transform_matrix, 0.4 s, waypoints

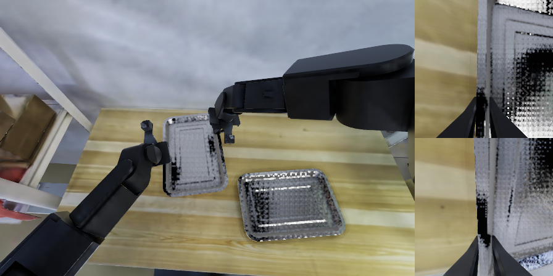R 584 -9 67, -3 25 -97, -10 96 25, 16. L 490 174 69, 45 -18 -88, 11 -96 25, 15. Base. Camera 221 24 647, 50 1 -87, -1 -100 -1
right matrix: -0.994 -0.103 -0.033 0.584 -0.108 0.962 0.250 -0.009 0.006 0.252 -0.968 0.067; gripper: 0.016
left matrix: 0.888 0.108 0.448 0.490 0.206 -0.963 -0.176 0.174 0.412 0.248 -0.877 0.069; gripper: 0.015
base: 0.000 0.000 0.000

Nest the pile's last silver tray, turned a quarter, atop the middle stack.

right matrix: -0.993 -0.107 -0.040 0.583 -0.113 0.964 0.240 -0.008 0.013 0.243 -0.970 0.067; gripper: 0.000
left matrix: 0.888 0.105 0.447 0.490 0.205 -0.962 -0.180 0.174 0.411 0.251 -0.876 0.069; gripper: 0.000
base: -0.005 -0.003 -0.038
